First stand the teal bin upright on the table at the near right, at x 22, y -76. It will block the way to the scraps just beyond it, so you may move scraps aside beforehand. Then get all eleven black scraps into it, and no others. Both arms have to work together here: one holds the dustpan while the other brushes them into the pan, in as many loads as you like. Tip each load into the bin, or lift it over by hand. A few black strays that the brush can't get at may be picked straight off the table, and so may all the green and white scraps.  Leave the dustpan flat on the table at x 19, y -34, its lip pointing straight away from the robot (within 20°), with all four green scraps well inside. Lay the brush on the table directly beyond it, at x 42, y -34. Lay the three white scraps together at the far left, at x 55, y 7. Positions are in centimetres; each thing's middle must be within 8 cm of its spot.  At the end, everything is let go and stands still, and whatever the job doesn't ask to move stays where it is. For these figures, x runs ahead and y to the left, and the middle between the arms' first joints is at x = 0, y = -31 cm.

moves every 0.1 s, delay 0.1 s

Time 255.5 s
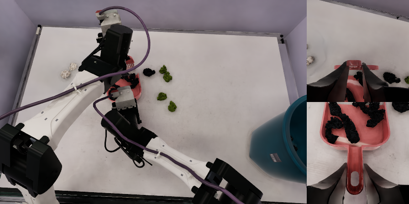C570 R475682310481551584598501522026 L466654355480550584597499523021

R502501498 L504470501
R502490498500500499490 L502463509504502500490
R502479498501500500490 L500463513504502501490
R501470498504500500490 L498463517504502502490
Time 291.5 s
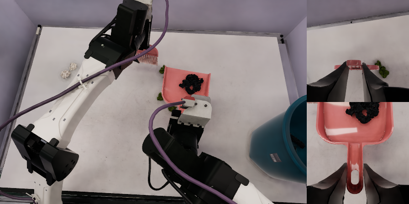C570 R524638287513550585598504483026 L492639359517549586598501481021

R538478484496497498490 L540498499516488498490
R538479483496497497490 L542492500518487496490
R538478483496497498490 L537492504519485496490
R537475483497496498490 L531502507517483496490
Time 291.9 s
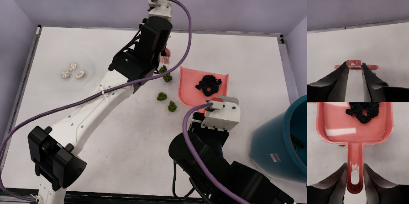C570 R535632282514552584598502483026 L506638356512535593599501486021

R536472484497496499490 L529509507515482497490
R535469485498496500490 L519508506511486498490
R533467485498496500490 L509497505509490497490
R533468484498496500490 L499487503507492496490
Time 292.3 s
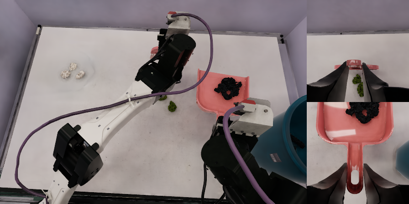C570 R547624278515554583598500482026 L515645356503527596600503496021

R533468484498495500490 L495482504506494496490
R533469484498495500490 L496486502504495497490
R533469483498495500490 L496489502503496498490
R531471482499495500490 L497490502502497498490
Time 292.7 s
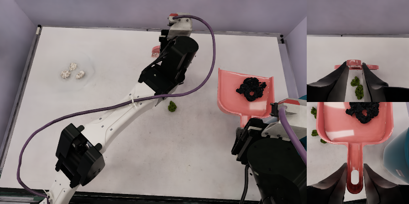C570 R558616274516556582598500481026 L514642357500523597600502499021

R530473481499496500490 L499492502502498498490
R530478478499498500490 L500497501
R531481476499501500490 L500503500
R531486474500504500490 L500506499
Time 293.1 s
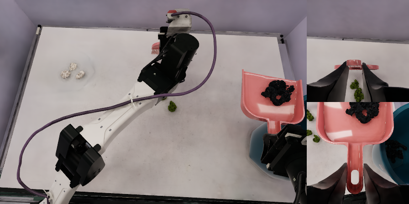C570 R569609268519557580597499477026 L514639358499521598600499502021

R532490472500506501490 L500506500
R533492471501508501490 L501506499
R534492471501510502490 L501505499
R533491472502510502490 L501505499
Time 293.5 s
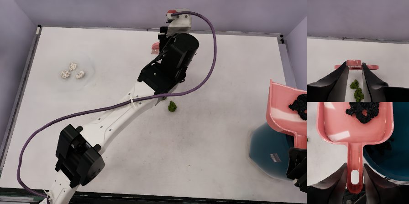C570 R581608259530558576594498465026 L514639358499521598600499502021

R532490473502509501490 L500505500
R529491474502508501490 L500505500
R526490476502506501490 L500505500
R519490482501502501490 L501505499
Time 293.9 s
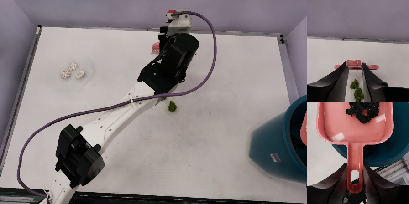C570 R594608248545558568584500445026 L514639358499521598600499502021

R512490490500497501490 L501504500
R501491501499490502490 L501503500
R496491509499487502490
R494493514497487503490
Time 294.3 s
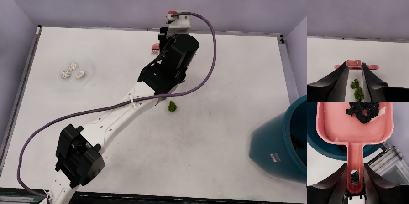C570 R600607242550562560577499437026 L514640358498521598600499502021

R494495515496488504490
R496499514495491504490
R498504513494492504490
R500512514491491503490
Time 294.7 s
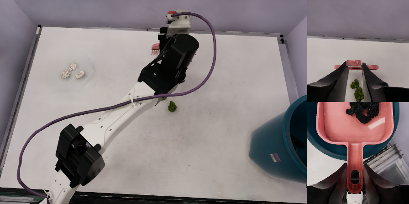C570 R600609245542571557581499441026 L514640358499521598600499502021

R501517515489489502490
R503519515487487500490
R505522514486486499490
R506521511486486497490
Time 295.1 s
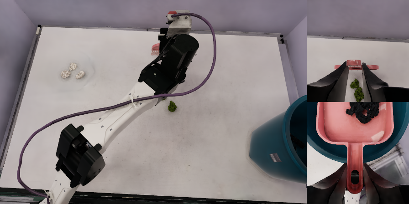C570 R601615248535580549585494448026 L514640358499522598600500501021

R505519510487486496490
R504516510488486495490
R504514509490487495490
R504513509491488496490
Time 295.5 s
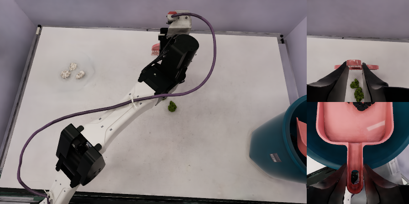C570 R603620251532586540590486459026 L514640358499522598600500501021

R505512509491489497490
R504510510493490497490
R502507508495492498490
R501507508496492498490
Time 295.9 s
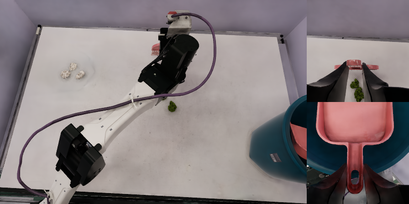C570 R605624252530589534592481467026 L514640358499522598600500501021

R501507508495492498490
R501508509494492498490
R501509508494492499490
R501506506496494499490
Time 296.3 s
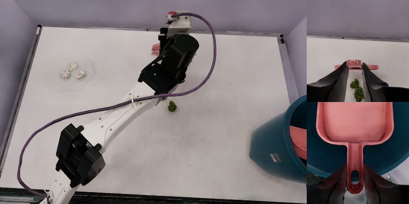C570 R605625254530590530594478472026 L514640358499522598600500501021

R500504504498495500490
R499502503500496500490
R498502503500496500490
R498502503500496500490
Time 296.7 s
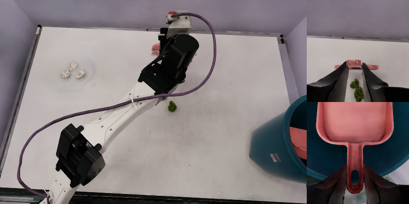C570 R606626254530591529594477473026 L514640358499522598600500501021

R498502503500496500490
R498502503500497500490
R498501503
R499500503
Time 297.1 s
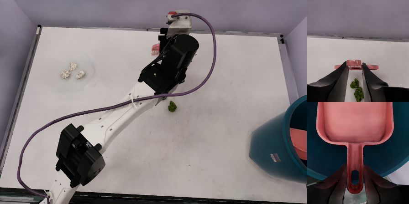C570 R606626254530591529594477476026 L514641358499522598600500501021

R499500502
R500500502
R500500502
R500499502
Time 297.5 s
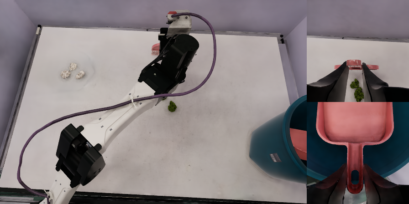C570 R606627254529591529594477477026 L514640358499522598600500501021

R499499502
R499499501
hold
hold
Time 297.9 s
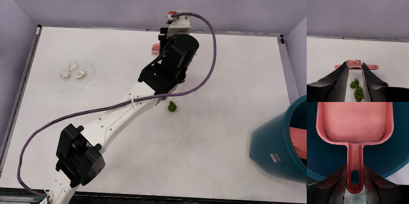C570 R606626255529591530594477477026 L514640358499522598600500501021

hold
R497492495507504502490
R494484490514509503490
R492476486520513504490
R491472484523517504490
R490470487523517505490
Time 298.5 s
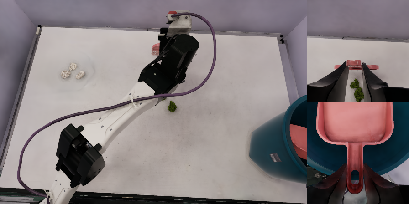C570 R603622251531586540593482467026 L514640358499522598600500501021

R491468491523517506490
R492464494524515505490
R492461493525513503490
R489462493525509499490
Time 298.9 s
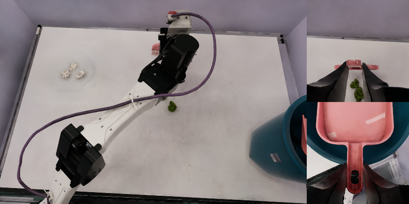C570 R600614247535577553587493452026 L514640358499522598600500501021

R488463495525505496490
R484471501522499494490
R481478507519494493490
R474488514514489494490
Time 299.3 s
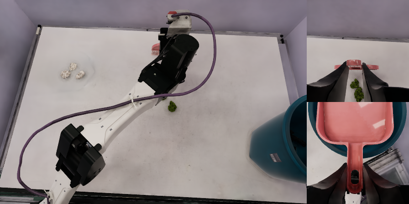C570 R593605244537561570589498454026 L514640358499522598600500501021

R475496518509489496490
R477499520506492496490
R480499520506497496490
R480499520506498496490
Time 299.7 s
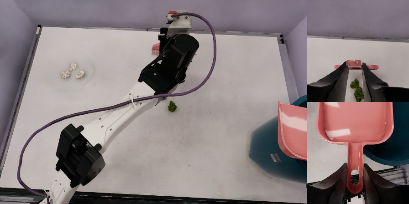C570 R579606249516556581598497483026 L514640358499522598600500501021

R478502521505497495490
R477505522504496494490
R473504523505493495490
R470505522505493496490
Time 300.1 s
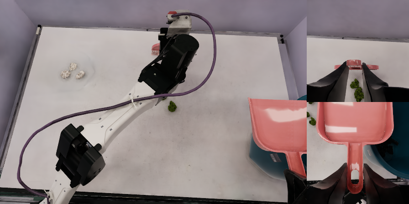C570 R570609253506556583600492498026 L514640358499522598600500501021

R469507521505493497490
R470514519504496498490
R472519517503500499490
R474524514503503501490
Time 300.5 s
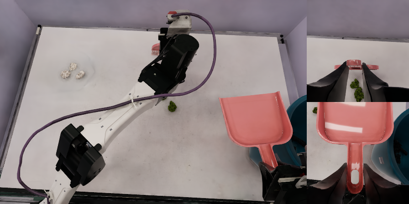C570 R560615257498556583599490510026 L514640358499522598600500501021

R475525513503506502490
R476527512503508503490
R477527512503509504490
R477527512503509504490
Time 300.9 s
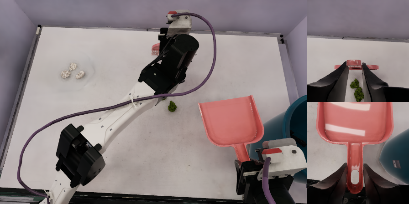C570 R551626258496559581599490512026 L514640358499522598600500501021

R477527512503509505490
R476527512504508505490
R476528512504508505490
R476527512504507504490
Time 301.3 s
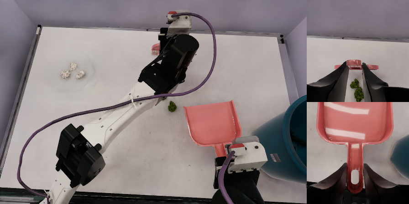C570 R543638260497561579599492511026 L514640358499522598600500501021

R475526512504508504490
R475527512504507504490
R475528511503507504490
R476528511504507504490
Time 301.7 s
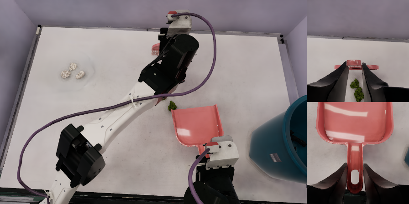C570 R535649261497563578599494509026 L514640358499522598600500501021

R475528512504507504490
R474529511504507504490
R475529512504507504490
R475529512504507504490
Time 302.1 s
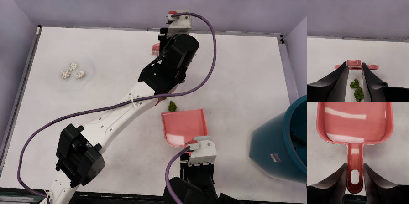C570 R526660262497565576600496508026 L514640358499522598600500501021

R476528512504506504490
R484518510504506503490
R487516510503506503490
R490514509503505503490
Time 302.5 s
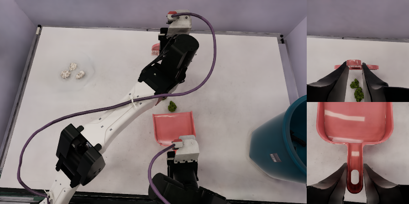C570 R520668263496566575600498506026 L514640358499522598600500501021

R491517509502505502490
R496515507502504500490
R498513506500504500490
R500512506500504500490
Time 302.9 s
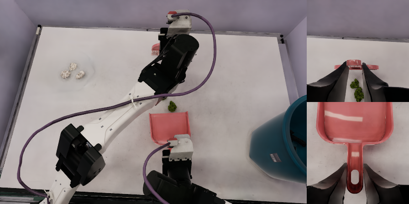C570 R517673265496566575600500505026 L514640358499522598600500501021

R501512506499503500490
R502514505499503499490
R503513505498503499490
R503513506498503498490
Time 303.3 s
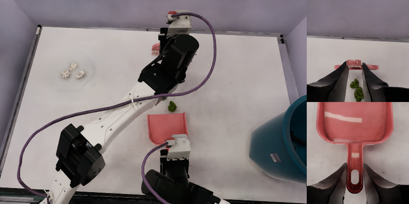C570 R515675264495567574600501506026 L514640358499522598600500501021

R504513506498504498490
R505510506499504498490
R506507506500504498490
R506504506501504499490
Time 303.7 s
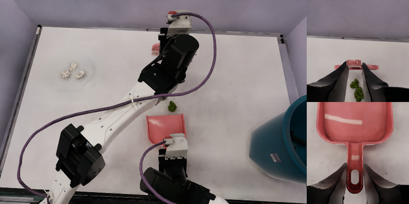C570 R514678265495569573600501506026 L514640358499522598600500501021

R507503506501504499490
R507504506501504499490
R508504506501504498490
R507503505501503498490
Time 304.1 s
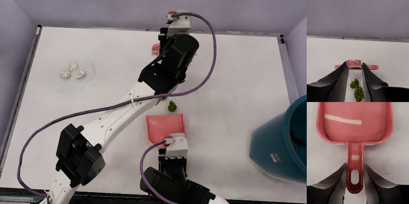C570 R515678265495569573600501505026 L514640358499522598600500501021

R505502503501502498490
R504500502
R503499502
R503499502
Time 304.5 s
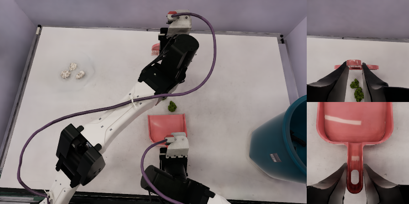C570 R515679266497569572600501504026 L514640358499522598600500501021

R503499502
R503499502
R502500501
hold
hold
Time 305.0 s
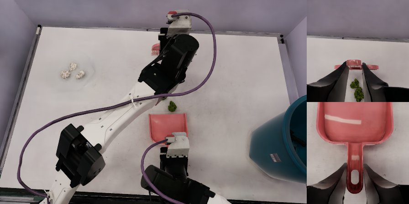C570 R516679266498568573600500503026 L514640358499522598600500501021

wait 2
R500503499499500500490 L500513500
R500506499498500500490 L500527500
R500509499497500500490 L500535500
R499510500496500500490 L500539499
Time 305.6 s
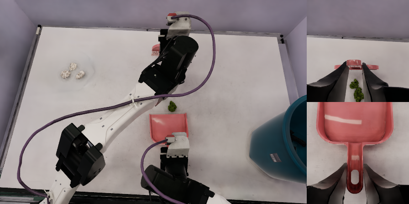C570 R517680266499568573600499503026 L514646357499523597600501501021

R497510499496500501490 L501525496499500499490
R495509498495499502490 L502517493498500498490
R493506497496498503490 L502511486495500498490
R493504497496498504490 L503508479493500498490
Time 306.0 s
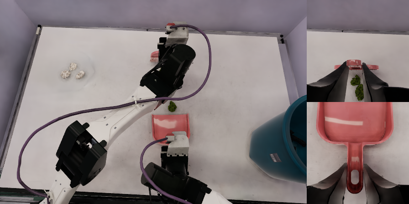C570 R518682267502569572600497501026 L513652357498524597600500502021

R494504496496498503490 L503506472491500499490
R494504496496498503490 L504500467490501499490
R494503495496498503490 L503496463489501499490
R494503495496498503490 L501496462489501500490
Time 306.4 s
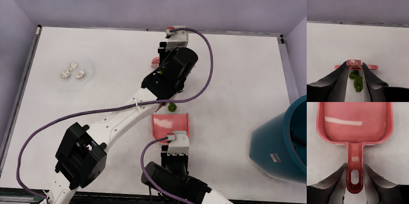C570 R517682267501569572600498501026 L514654351498532595600499502021

R494503495496498502490 L500497462490501500490
R496503495497498502490 L499497462491501500490
R498503496497498501490 L499497462491500499490
R499503497 L499498462491500500490
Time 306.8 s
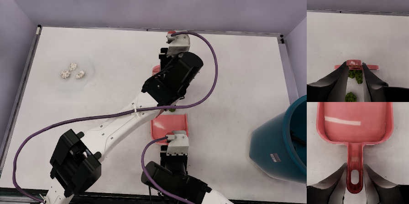C570 R516682267499570571600500501026 L515654343499539592600500502021

R499502497 L499498462491500500490
R499502497 L498498462492500500490
R499501497 L497498462493500500490
L497498462493500500490
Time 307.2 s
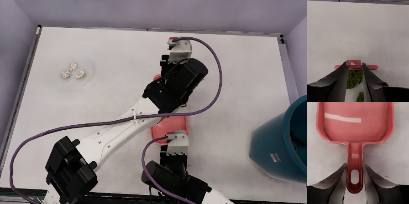C570 R516683266498572570600501502026 L516654335499545589600499502021

L497498463494500500490
L498498463494500500490
L497498463493500500490
L497499463493499501490
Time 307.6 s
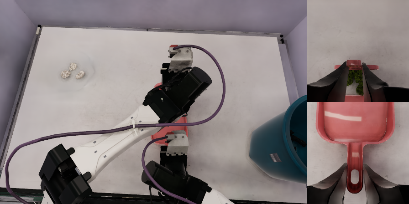C570 R516683266498572570600501502026 L516654327500549587600499501021

L496499463491499501490
L495500463490499501490
L495499464489500501490
L495499464488500501490
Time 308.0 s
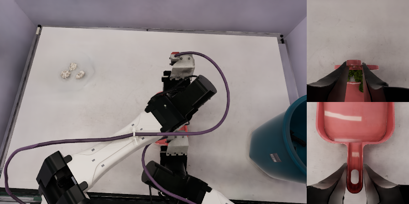C570 R516683266498572570600501502026 L517654319499555584600499502021

L496498464488500500490
L496497464488500500490
L496496464488501500490
L495494464488501500490
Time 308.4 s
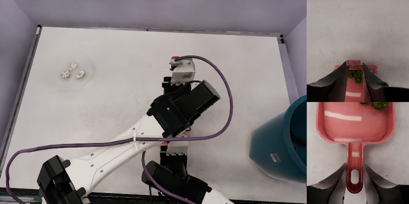C570 R516683266498572569600501502026 L517655313499562578600499503021

L495494470490501501490
L496494475493502501490
L495486490498501501490
L494479504503501501490
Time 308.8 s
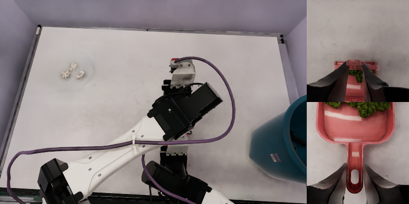C570 R516683266498572569600501502026 L516654309498566575600500502021

R501490500503501500490 L494467516508501501490
R501481499505501500490 L493461525511500501490
R501478499507501500490 L493463525512499501490
R500477500509501501490 L490470524511498502490
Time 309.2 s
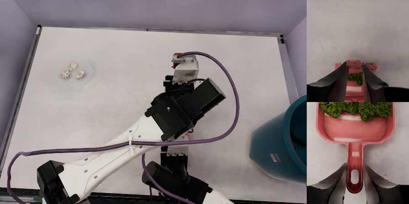C570 R517682264498573569600499504026 L518645313503561579600496500021

R498477504511502502490 L489482519508498504490
R499479507512504502490 L490487514506499505490
R501480509512504501490 L492488512505499504490
R502481509512505501490 L492489512505498504490
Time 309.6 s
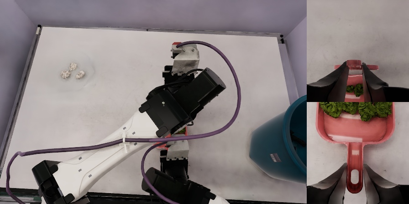C570 R516680263496571571600500506026 L517640316503556583600497499021

R503482510512505501490 L492492511504498504490
R503481508518505501490 L492497510503498504490
R503480506523505502490 L493502508502498504490
R502481506523505503490 L493505506501498504490
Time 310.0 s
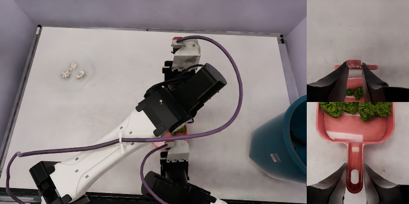C570 R517679261497567575600497507026 L517636318503554584600496499021

R499479511519505505490 L494506506501498504490
R497477515516507506490 L494506506501497504490
R496478515513506506490 L494506506501497504490
R497480513511506505490 L494505505501498503490
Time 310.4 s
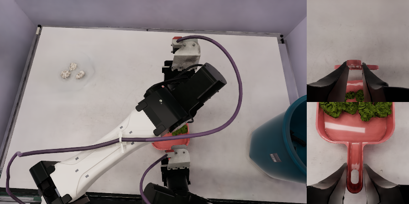C570 R517679261497561580600496507026 L517637318502554584600497500021

R497481512510505505490 L495503503
R497483510509505504490 L497500502
R497485509508504503490 L498501500
R498489506506503502490 L499502498
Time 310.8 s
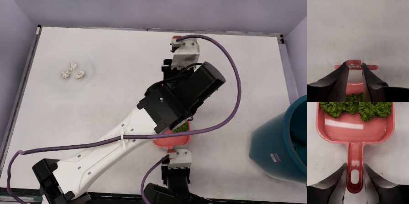C570 R517676263498556583600499503026 L516637320500553585600499501021

R498492505504502501490 L499503498
R498495503 L499502498
R497497501 L500499498
R498498500 L501496499
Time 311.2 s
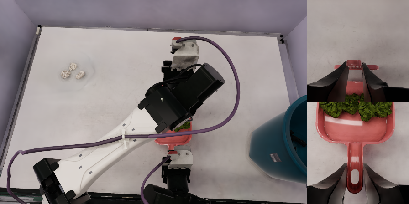C570 R517674264499552585600500501026 L516639320499553585600500501021

L501496499
R500502499 L500496499
R500502499 L501496499
R500502499 L501496499
R500502499 L500496499
R501502499 L501496499
R501503499 L500496499
R501503499 L500496499
R501503499 L500496499
R501502490507499500490 L501497499
R501501481514499500490 L500496499
